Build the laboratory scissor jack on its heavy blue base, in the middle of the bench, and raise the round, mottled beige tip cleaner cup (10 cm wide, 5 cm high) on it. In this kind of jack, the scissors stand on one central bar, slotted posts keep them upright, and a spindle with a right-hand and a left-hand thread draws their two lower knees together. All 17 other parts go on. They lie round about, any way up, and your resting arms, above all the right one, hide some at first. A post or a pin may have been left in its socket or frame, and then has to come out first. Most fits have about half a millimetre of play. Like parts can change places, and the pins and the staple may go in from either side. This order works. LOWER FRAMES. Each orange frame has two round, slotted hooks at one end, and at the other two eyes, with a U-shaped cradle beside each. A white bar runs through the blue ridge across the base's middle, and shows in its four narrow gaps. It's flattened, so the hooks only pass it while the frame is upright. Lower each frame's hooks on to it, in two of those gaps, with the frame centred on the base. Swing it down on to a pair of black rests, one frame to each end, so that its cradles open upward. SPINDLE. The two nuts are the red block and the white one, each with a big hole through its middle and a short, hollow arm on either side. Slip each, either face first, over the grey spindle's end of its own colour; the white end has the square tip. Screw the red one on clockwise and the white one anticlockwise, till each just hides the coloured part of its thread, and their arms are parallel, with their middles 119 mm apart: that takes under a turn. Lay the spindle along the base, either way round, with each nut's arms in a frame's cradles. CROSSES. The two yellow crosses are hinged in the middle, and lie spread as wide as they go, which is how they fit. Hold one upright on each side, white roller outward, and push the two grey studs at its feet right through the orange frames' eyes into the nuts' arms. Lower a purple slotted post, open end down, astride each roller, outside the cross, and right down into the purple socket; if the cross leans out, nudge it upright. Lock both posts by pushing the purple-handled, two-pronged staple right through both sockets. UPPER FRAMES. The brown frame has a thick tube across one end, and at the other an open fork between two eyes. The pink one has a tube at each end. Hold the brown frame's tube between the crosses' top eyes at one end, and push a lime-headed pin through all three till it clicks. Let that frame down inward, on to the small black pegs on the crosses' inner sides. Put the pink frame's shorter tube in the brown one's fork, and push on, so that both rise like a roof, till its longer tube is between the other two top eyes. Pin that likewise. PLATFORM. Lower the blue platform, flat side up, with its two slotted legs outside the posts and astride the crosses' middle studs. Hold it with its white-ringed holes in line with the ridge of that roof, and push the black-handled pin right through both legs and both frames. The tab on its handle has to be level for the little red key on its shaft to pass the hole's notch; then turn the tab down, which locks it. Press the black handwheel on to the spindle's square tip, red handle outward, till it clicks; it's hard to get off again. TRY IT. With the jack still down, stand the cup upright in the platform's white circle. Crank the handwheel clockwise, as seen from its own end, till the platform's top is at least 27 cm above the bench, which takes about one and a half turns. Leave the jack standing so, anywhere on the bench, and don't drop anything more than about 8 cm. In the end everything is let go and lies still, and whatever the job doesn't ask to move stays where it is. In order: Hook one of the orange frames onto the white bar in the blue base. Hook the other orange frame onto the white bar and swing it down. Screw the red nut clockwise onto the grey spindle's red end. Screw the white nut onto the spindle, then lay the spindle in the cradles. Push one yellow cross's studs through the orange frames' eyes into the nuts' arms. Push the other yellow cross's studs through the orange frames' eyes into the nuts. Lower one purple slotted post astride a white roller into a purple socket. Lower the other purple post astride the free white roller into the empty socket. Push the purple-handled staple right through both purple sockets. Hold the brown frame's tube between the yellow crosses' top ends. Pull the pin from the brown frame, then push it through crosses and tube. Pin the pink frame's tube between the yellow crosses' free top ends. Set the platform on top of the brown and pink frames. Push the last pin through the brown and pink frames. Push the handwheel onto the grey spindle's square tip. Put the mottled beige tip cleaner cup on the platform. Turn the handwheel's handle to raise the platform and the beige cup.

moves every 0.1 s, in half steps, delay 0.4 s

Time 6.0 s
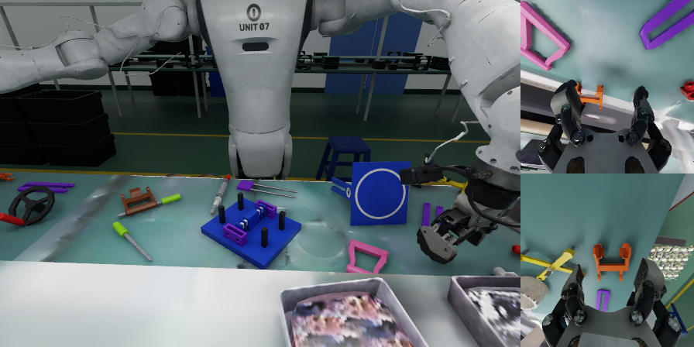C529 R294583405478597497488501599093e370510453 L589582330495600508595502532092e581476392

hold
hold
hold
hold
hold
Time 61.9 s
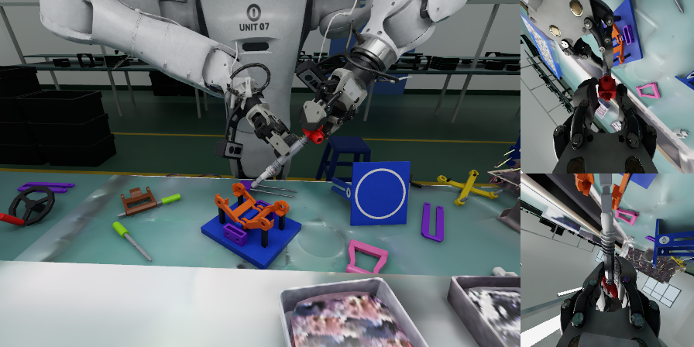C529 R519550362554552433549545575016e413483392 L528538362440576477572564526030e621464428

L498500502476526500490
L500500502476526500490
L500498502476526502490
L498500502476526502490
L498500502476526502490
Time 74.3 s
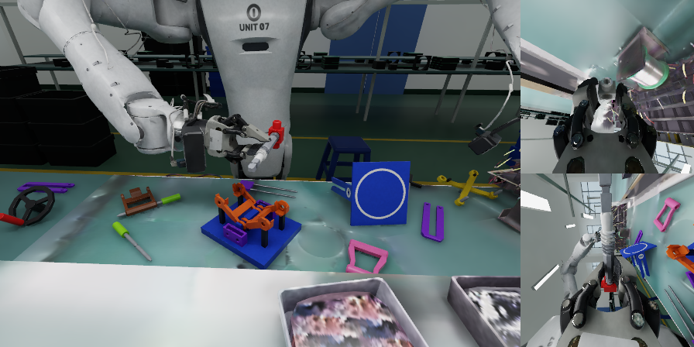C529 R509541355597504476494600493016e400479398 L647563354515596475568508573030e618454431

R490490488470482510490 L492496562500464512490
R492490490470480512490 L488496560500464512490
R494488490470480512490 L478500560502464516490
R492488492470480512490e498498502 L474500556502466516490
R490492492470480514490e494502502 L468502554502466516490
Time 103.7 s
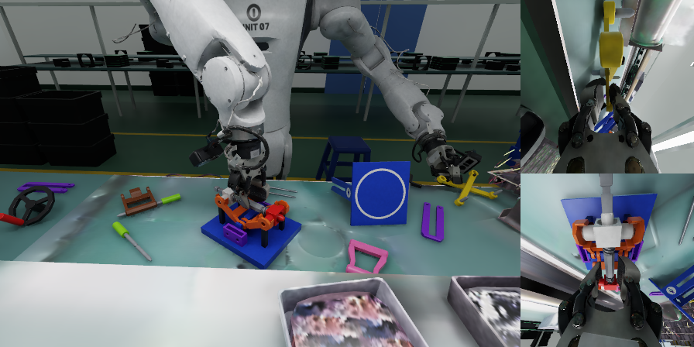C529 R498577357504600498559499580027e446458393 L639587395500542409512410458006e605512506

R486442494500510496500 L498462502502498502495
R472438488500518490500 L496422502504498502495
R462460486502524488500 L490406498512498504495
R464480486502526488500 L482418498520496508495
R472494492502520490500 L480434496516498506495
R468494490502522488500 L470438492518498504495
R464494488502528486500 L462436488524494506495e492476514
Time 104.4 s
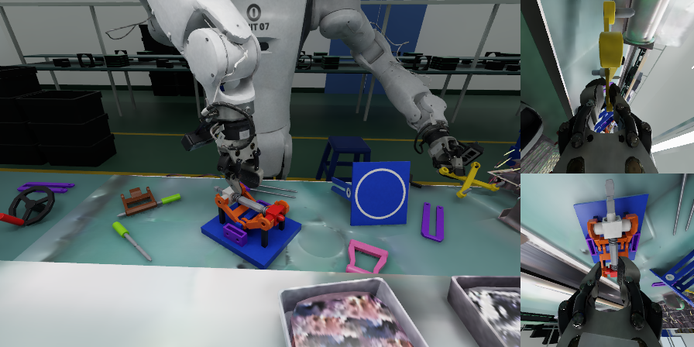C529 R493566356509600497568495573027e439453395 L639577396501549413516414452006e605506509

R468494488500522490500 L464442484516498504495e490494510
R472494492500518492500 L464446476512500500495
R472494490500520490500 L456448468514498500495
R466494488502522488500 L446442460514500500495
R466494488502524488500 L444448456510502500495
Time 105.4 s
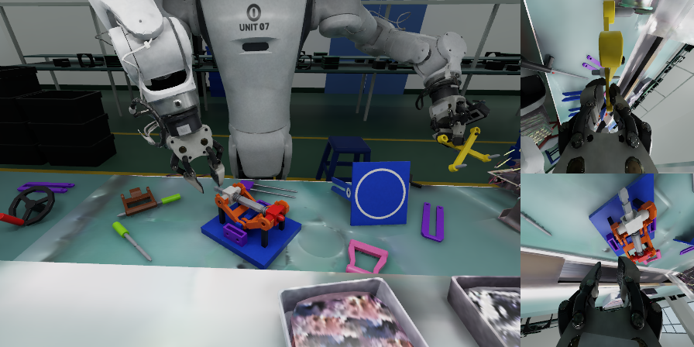C529 R478562350527596491589478541027e416452399 L621555389502576435524437427006e609497508

R466494488498522488500 L434474457504512500495e546468438
R464494488498524488500 L432480459504512502495e545460432
R466492488500524488500 L434482461504512500495
R464492488500522488500 L432484465504512500495
R464492488498522488500 L428486467504512502495
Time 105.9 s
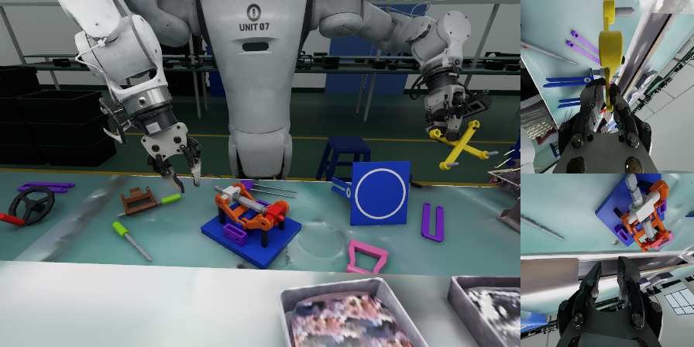C529 R470561347534592484593470523027e406453404 L606548377498580440521441422006e620493494

R462492488498522488500 L428488469506514502495
R462490488498522488500 L428490471506514502495
R462490488498524488500 L428492473504514502495
R462492488498524488500 L428496477506516502495
R462492490498522488500 L426498481508516502495
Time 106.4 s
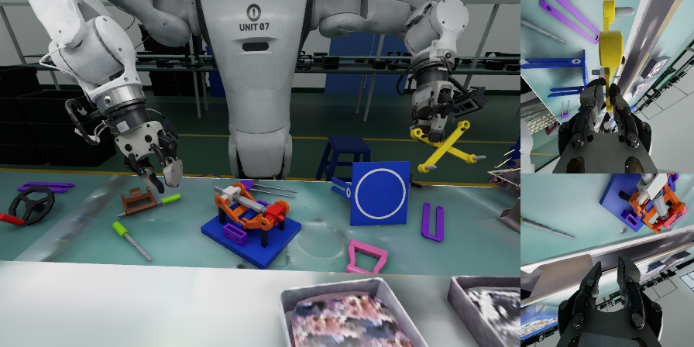C529 R461559343540588475591460504027e396455409 L589545369492583445514446417006e628486476

R460492490496522488500 L426498483508516502495
R460492490496522490500 L426500485508516502495
R460494490498522490500 L428502489508516502495
R460492490498522488500 L426504495510518502495
R458492490498524488500 L424506499510518502495
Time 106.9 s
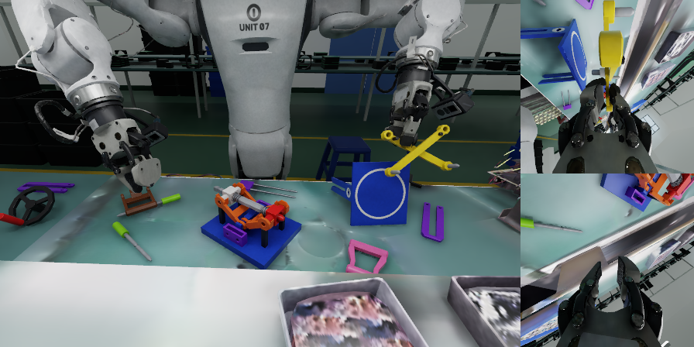C529 R451556340543583464586450487027e387458417 L571545364483587453503453412006e630478456

R456492492498524488500 L424508501510518502495
R458492492496522488500 L424510507512520500495
R456494492496522488500 L426512507512520500495
R456494492498522488500 L426512511512520500495
R456492492498524488500 L426514517514520500495
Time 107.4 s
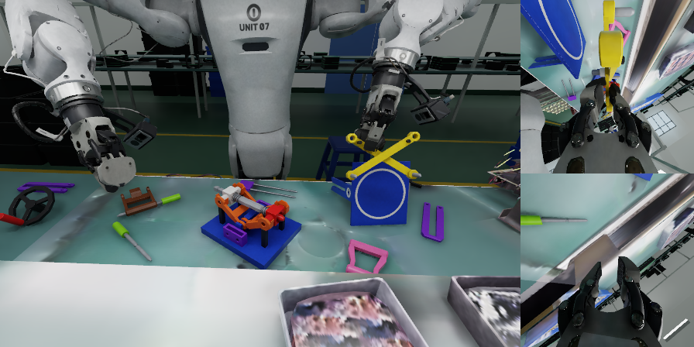C529 R441554337542578453576442471027e379462425 L553547363476590464490461408006e626471437

R456492492496524488500 L428514519514522500495
R454494496496522488500 L430518521514522498495
R452494496496524488500 L430518525516522498495
R454494494496522488500 L436516525514520498495
R454494496498522488500 L438518524514520496495
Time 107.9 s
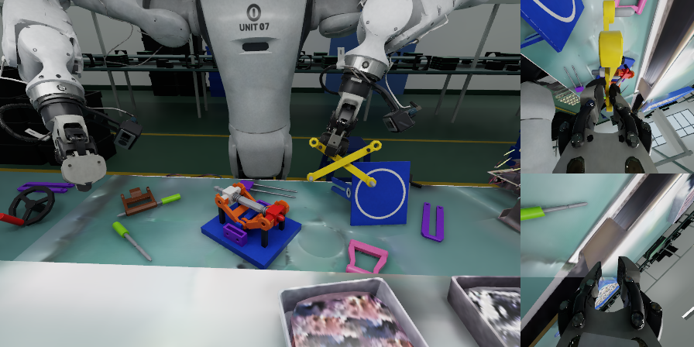C529 R429553335539572443563434459027e373468434 L535551366472594480473472408006e616467420

R446494496498526488500e484530540 L436522533516522496495e432482447
R454494496496522490500 L444518528514518498495e436480457
R456496498496522488500 L452522526514518494495
R450496500496526486500 L446526530516522492495
R454496500498522488500 L448524530514520496495
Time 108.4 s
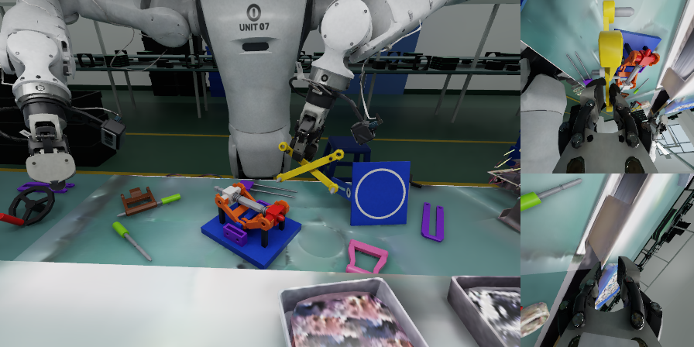C529 R417551334533567433546427449027e368476443 L518557373473596499455486412006e603466406

R448494500496524488500 L450514500508512498495e432490473
R432494499494532484500 L452510476504506498495e424484475
R430494501494536480500 L472502478
R426492503494534482500 L490500494
R456496502496520490500 L496498502
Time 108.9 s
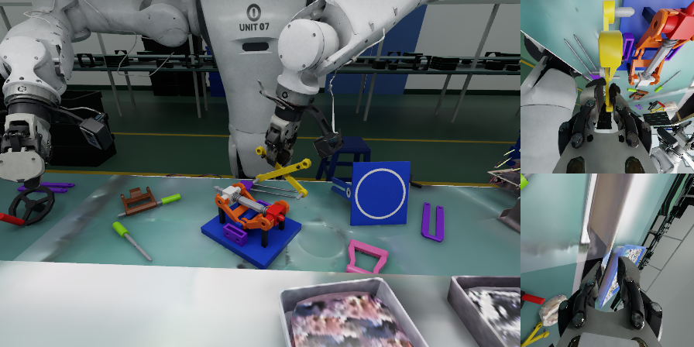C529 R404551335524563426528423443027e366488454 L507563378478597514442499419006e588464396

R454500506498522490500 L496496504e486480502
R438500508498528486500 L496496504e484476502
R454502506498520490500
R454504508498522490500e516536520 L496500504
R438504512496530486500e520544524 L496500504
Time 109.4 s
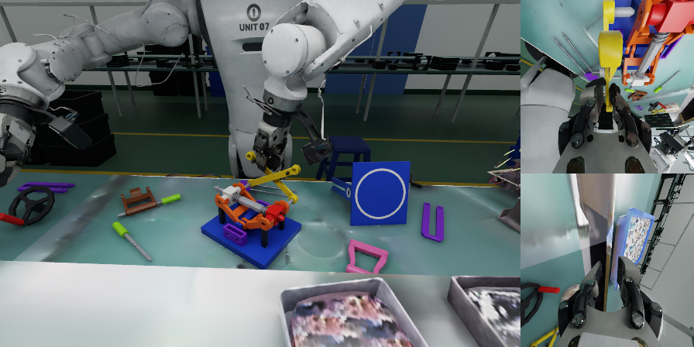C529 R389550335512558420503419442027e369506465 L503564375479597515441499419006e580462394

R456500508496520488500
R454502510498520488500 Le482478502
R438506516498528486500 Le482476502
R452506512498520490500 L504500498
R456504512498520490500
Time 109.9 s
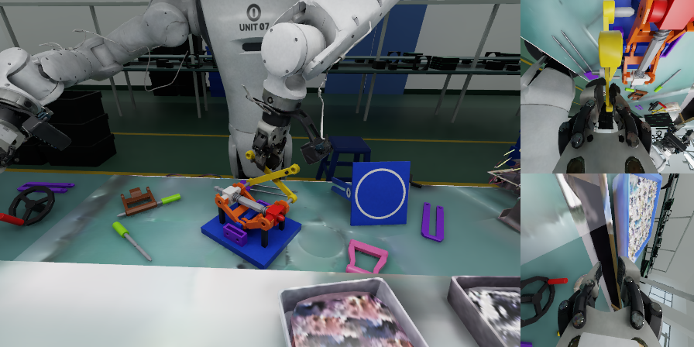C529 R376552338500556417482418445027e372514470 L503563375479597514441499419006e578460394

R440508518498530486500
R454506512498522490500
R456506514498520488500 Le482480502
R440508522498528484500 Le480478502
R456508516500520490500
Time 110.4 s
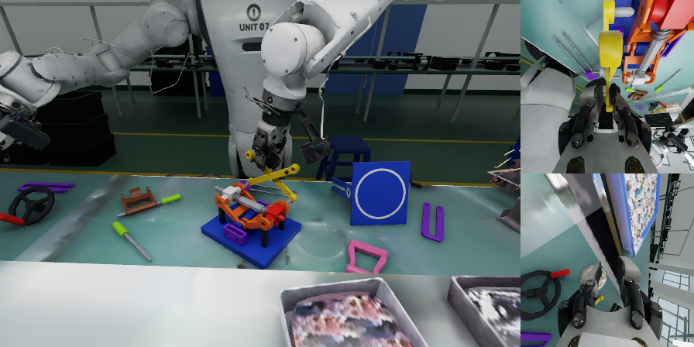C529 R363554342488556418462421451027e376519473 L503563375479597514441499419006e576457394

R458508516500520490500
R444514524498530484500
R434520533498536482500
R436520533500534482500
R438520534500532480500 Le484484502
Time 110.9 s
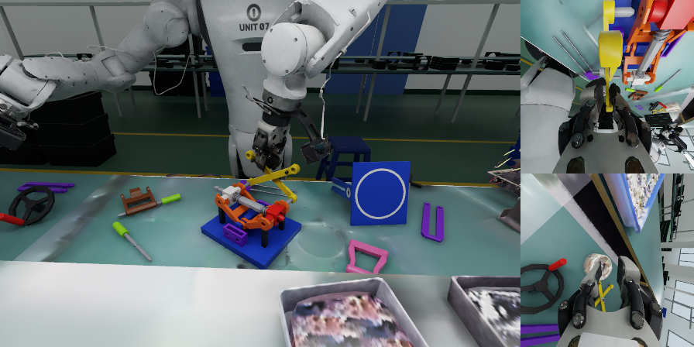C529 R352556346480558421446426460027e379524475 L503563375480597514441499419006e574455395

R438520534500534480500 Le482482504
R442524536500534482500
R446524536500532482500
R448528540502532480500
R448526538502534478500
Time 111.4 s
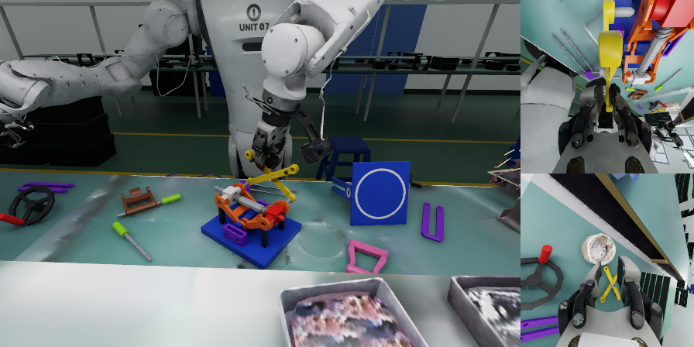C529 R336562355467563430425437479027e383529474 L503563375479597514441499419006e573454395

R452528538500534478500
R454528538500532480500 Le484486504
R458532542502532480500 Le482484504
R462530540502532478500
R478518524500518486500
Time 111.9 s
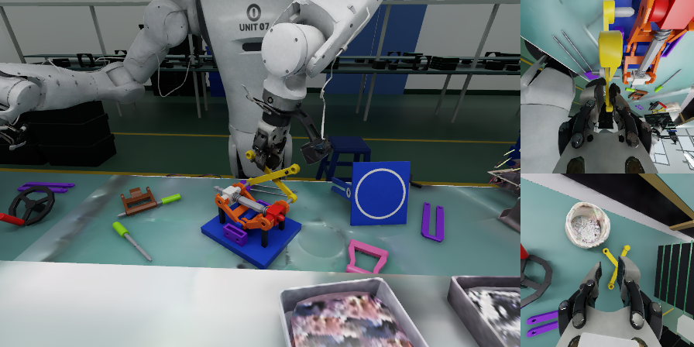C529 R324570365460571442412453502027e385533472 L503563375479597514441499419006e572453395

R480516520500516490500
R480520524502520486500
R480520526502520486500
R486510514500512492500
R488510512500510494500 Le486488504
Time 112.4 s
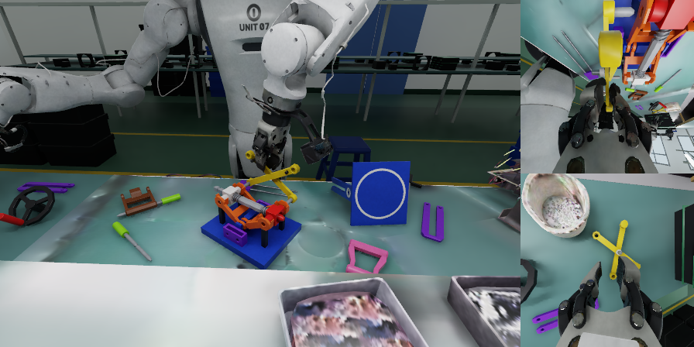C529 R316576373460578452408466521027e386534469 L503563375479597514441499419006e570451395

R490510514500510492500 Le484488504
R490510514500510492500
R490508510500510494500
R492506510500508496500
R492506510500506496500
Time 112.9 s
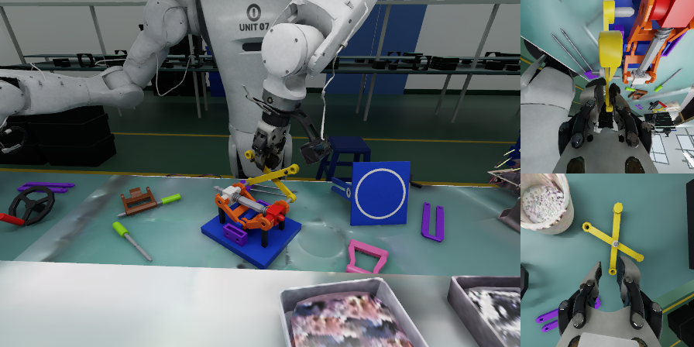C529 R314580378462582458409474531027e386535467 L503563375479597514441499419006e569450396

R492508510500508494500
R492506510502508494500
R494500504 Le488492502
Le488492502
hold
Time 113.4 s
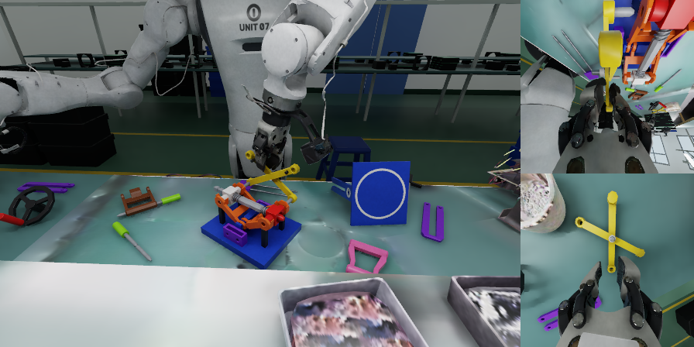C529 R312582380463584461410478537027e386535465 L503563375479597514441499419006e568449396

hold
hold
L498498496
L498498494
L498498492
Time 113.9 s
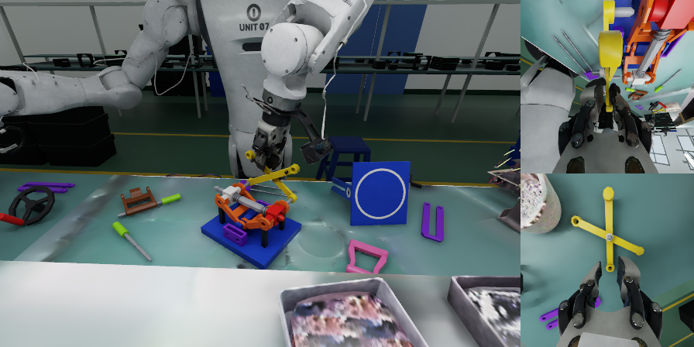C529 R311582381463585462410479539027e386535465 L503563375479597514441499419006e567448396

L498498496
L494500494
L492500492
L490500490
L492500492e482494500
L492500492500502502495e480494502
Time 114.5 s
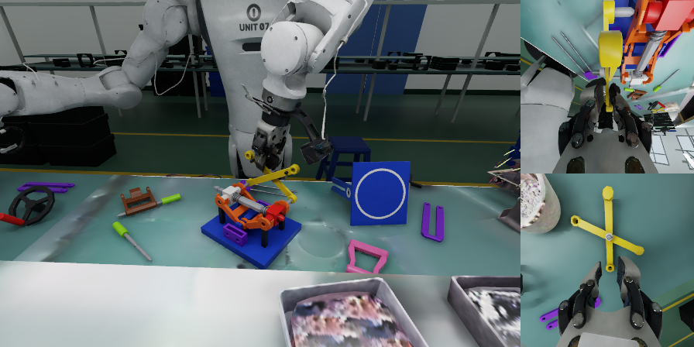C529 R311582381463585462410479539027e386535465 L503563374479597514441499419006e566448396

L494500488
L492500484
L490500484
L500500500500500500495
L500500500
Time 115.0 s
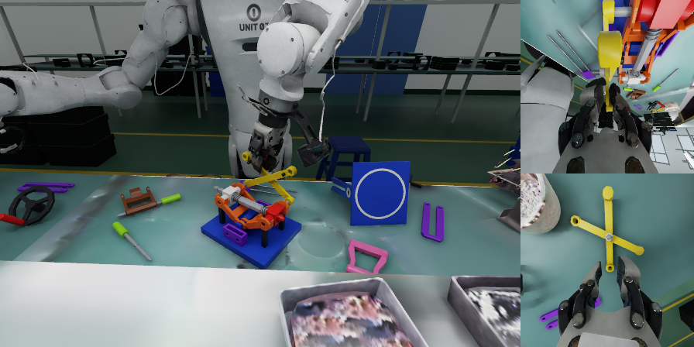C529 R311582381463585462410479539027e386535465 L501563373479597515440500420006e564448396

hold
hold
hold
L496500494
L494500488496500502495
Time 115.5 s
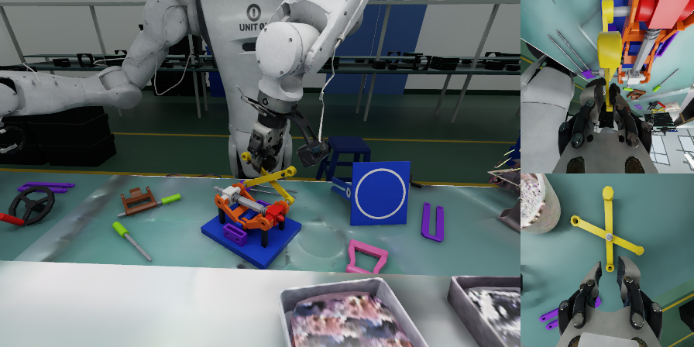C529 R311582381463585462410479539027e386535465 L501563372480597516440501420006e563449396

L490500484494502504495
L490498482492502504495
L500500500500500500495
L500500500
hold
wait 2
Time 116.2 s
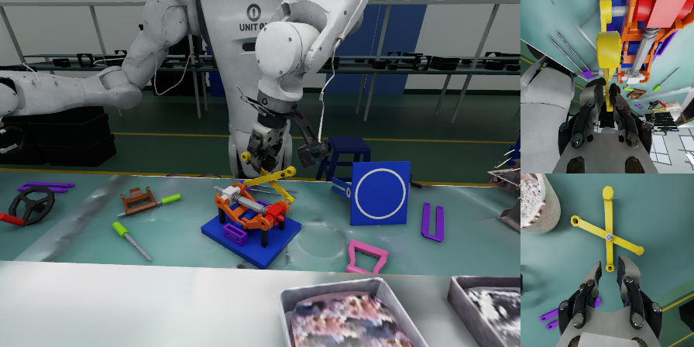C529 R311582381463585462410479539027e386535465 L501563372479597516439500421006e563449396

hold
L496500494496500502495
L494498490494498504495
L494498490494498506495
L498498494
L498498494
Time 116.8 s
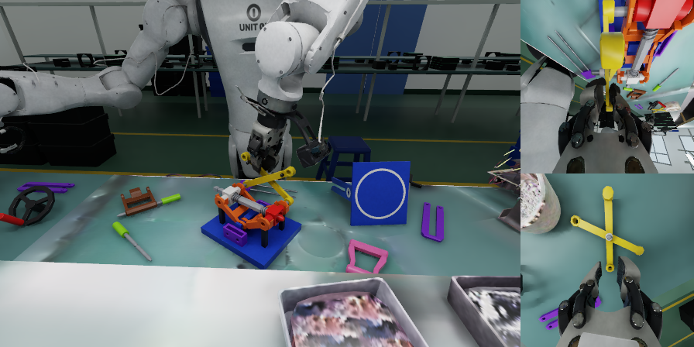C529 R311582381463585462410479539027e386535465 L500563371479597515440499420006e563449396

L494498492e484496500
L492498488e480496500
L496498490
L498498494500500500495
L498500498502500498495
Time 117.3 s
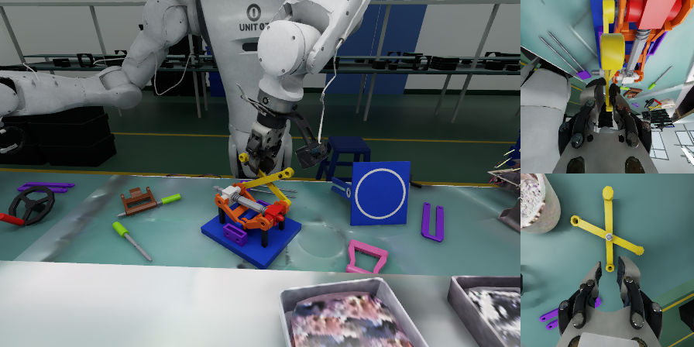C529 R311582381463585462410479539027e386535465 L499563370476596513440496420006e563449396

hold
hold
hold
hold
R494518498
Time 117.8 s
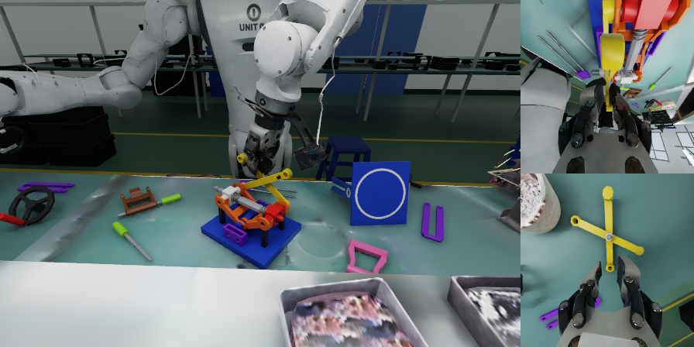C529 R311582381463585462410479539027e386535464 L499563369477596514440497420006e561449396

R488532496
R488534494
R492518496
R494514496
R494514496
R496514496
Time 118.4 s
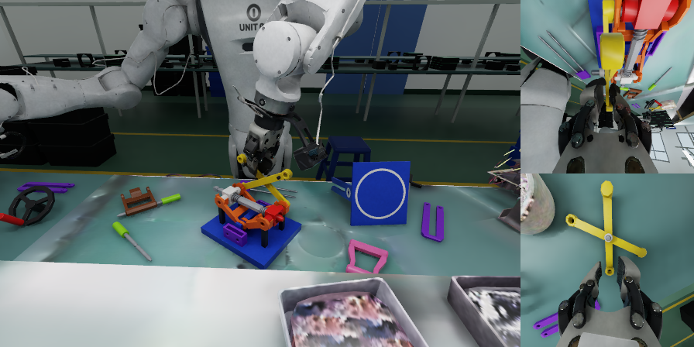C529 R309587380464585462410479539027e385535463 L499563369477596514440498420006e561449396

R494512496
R494512496
R496510496
R498508496498498500493
R498508496498498500493
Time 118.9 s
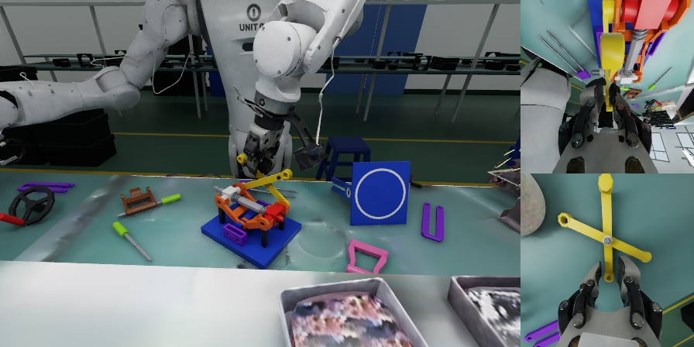C529 R308591379464585462410479539027e385534461 L499563369477596514440498420006e561449396

R498506500500500500495
hold
hold
hold
R500500498500500502480
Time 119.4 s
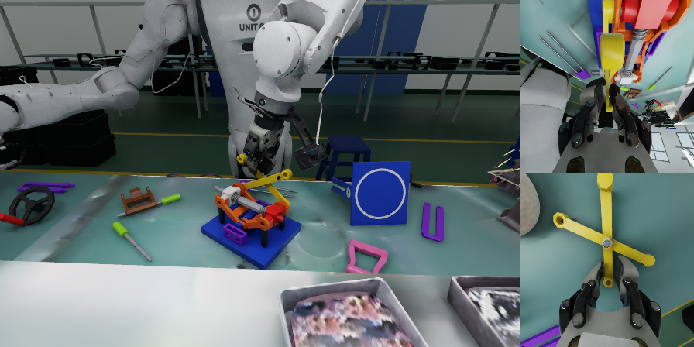C529 R308593379464585462410479539021e385534460 L499563369477596514440498420006e561449396

R500500498500500502480
R502500498500500500485
R502500500500500500485
R500500500500500500485
hold
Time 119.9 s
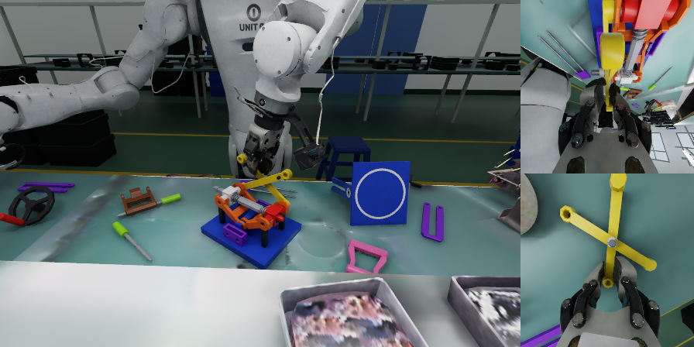C529 R307593379463585462410479539016e385534461 L499563369477596514440498420006e561449396

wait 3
R504470500498500500490 L500500500500500500514
R508440500498498498490 L500500500500500500513
R504438498 L502500502500500500509
R514442496494496498490 L502502504
R534442498492494494490 L504502504
R538440498490494494490 L504500502
R542444498490492492490 L504490502e492486508
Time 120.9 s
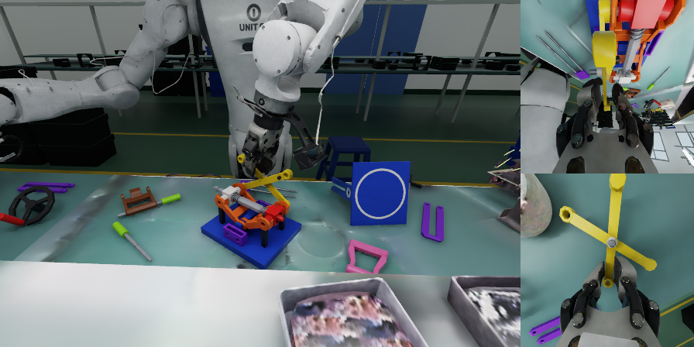C529 R309585379465585461410480538016e385534462 L498563368477596513440497420017e561448396

R546446498490490490490 L504480500e492478512
R546448498490492490490 L504476498
R558440496488490488490e494490530 L508456496
R572430495488486484490e490482536 L510436496
R562436502492486488490 L498454492492506506511
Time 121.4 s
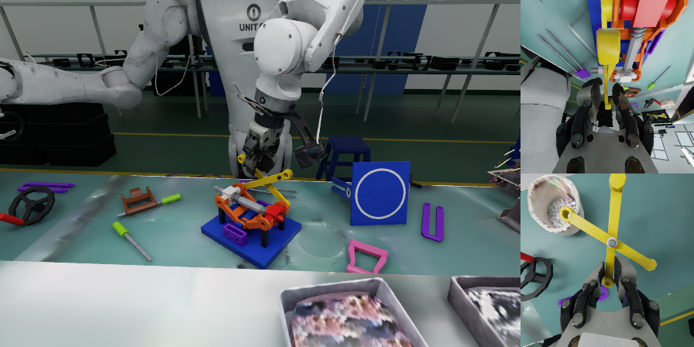C529 R320571378474584452406490533016e386534467 L498561369477596513440497420017e561446397

R554446500494490490490 L488482492484512512511
R552454498494492488490e486478524 L486496498484514514507e508488508
R554456496494490488490e480470528 L486496498486512512500e506488510
R552458500498488490490 L490496496484512510500
R554458500498488488490 L488496498484512512500
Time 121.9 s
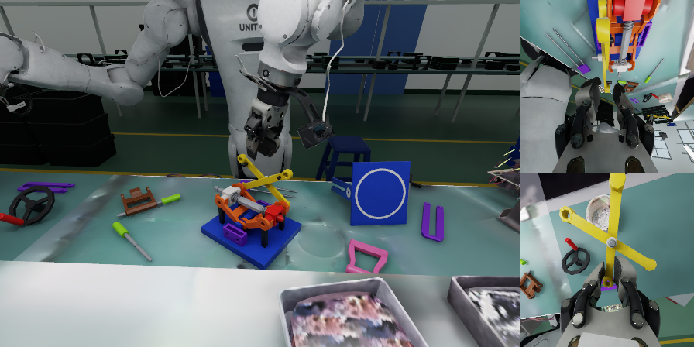C529 R336556376491582443403505523016e385533472 L499552367474596509437490423026e563440400

R556458496496490488490e484474516 L486494498484514512500
R558458496496490486490e480466520 L486496498484514512500
R558464500500488488490 L486496498484512514500
R558466500502488488490 L486496498486512514500
R562466496502488486490 L486496498486514512500
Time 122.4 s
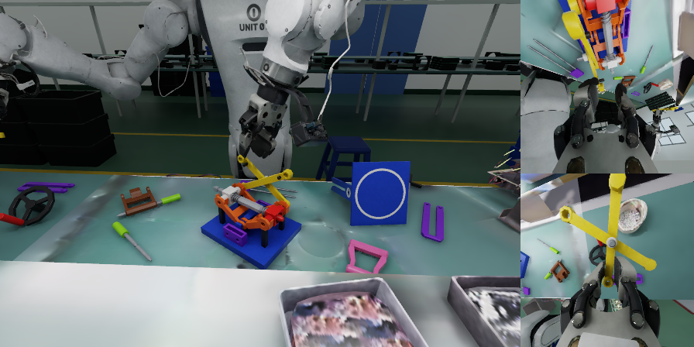C529 R352545375507579439403519513016e382529475 L495550366464593499431472434027e567439402

R562466496502488486490e480464508 L488498498484514512500
R562472498504488486490e478462508 L488498500484512512500
R564476497506488486490 L488498500486512512500
R564476497506488486490 L488498498486512512500
R568480497506488486490 L490500498484512512500
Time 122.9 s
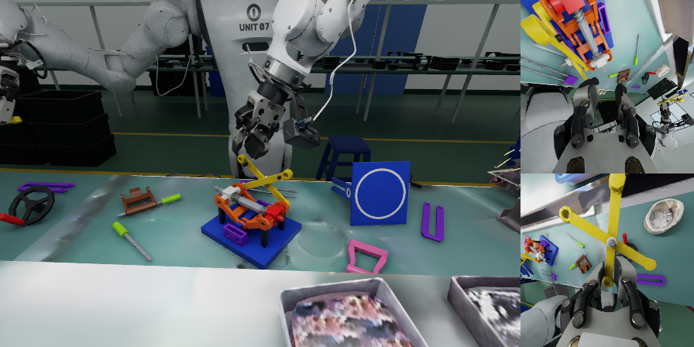C529 R368537374525577441406533503016e379523477 L491549364452587490428454448027e571440402

R570484495508488486490e480460496 L490500498484512512500
R570488497510488486490e478454494 L490500498486512512500
R566492499512488488490 L490500496486512512500
R568494497514488486490 L488500498484512512500
R570496495514488486490 L490500498484512510500
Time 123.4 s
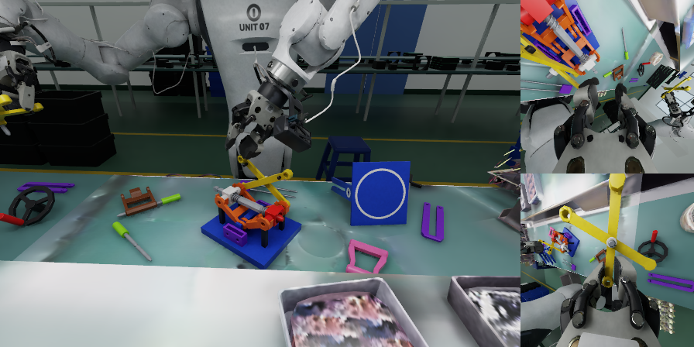C529 R386531373542575449412547496016e374515475 L488547363441579483429439465027e574441402

R570498495514488486490e482454478 L490500498486512510500
R572502495516490486490e482448476 L488498496484512512500
R566508499518490488490 L490500494484512512500
R568512499518490488490 L490500494486512512500e512524490
R570516497518492488490 L490498494484512512500e512526490
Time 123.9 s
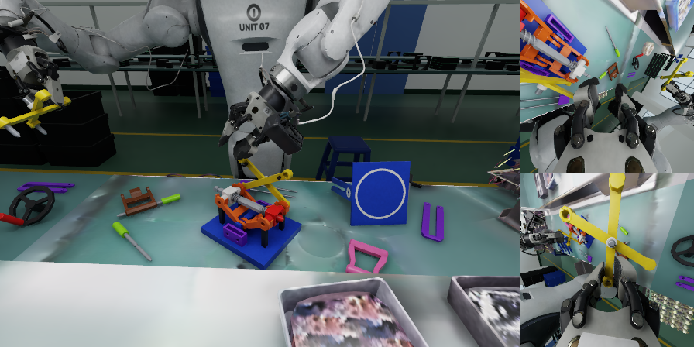C529 R405529373557573463420560493016e370506471 L484546363430569480433428483027e576444400

R566516497518492488490 L488496494484512514500
R564520499520492488490 L488498494484512512500
R566524497522492490490 L490500492484512512500
R562524500522492490490 L488500494486512512500
R560526500522492490490 L488502494484512512500
